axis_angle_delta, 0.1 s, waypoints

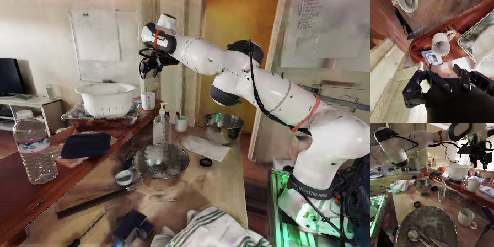R 823 -261 354, 48 -16 -86, 29 96 -2, 72. Camera 214 636 505, 35 -86 -38, -92 -39 4

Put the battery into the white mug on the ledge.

position: -0.4 0.5 -0.4; rotation: 0.66 0.71 -0.26 1.9; gripper: 8.8
